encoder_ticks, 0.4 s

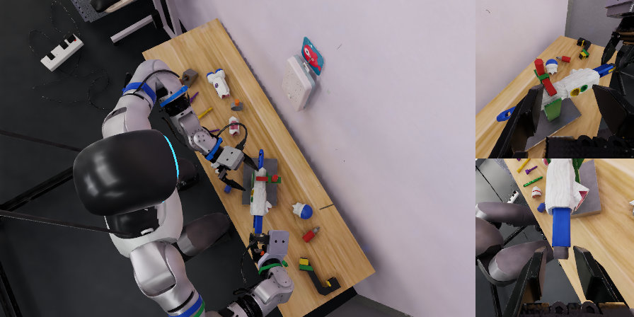R joints -21 -58 33 9 32 20 64, 216 -130 108, -3 75 -66, 88 -29 -38, 33. L joints -44 59 -87 -23 -53 -9 21, 237 20 162, 59 -70 -41, -76 -65 0, 60. Camera 148 -161 1067, 8 26 -96, 95 -30 0
1812,1390,2422,2154,2417,2280,2773,33,1547,2721,1061,1789,1443,1946,2282,60

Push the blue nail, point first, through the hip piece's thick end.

1826,1387,2417,2164,2424,2270,2773,33,1547,2721,1061,1789,1443,1946,2282,60
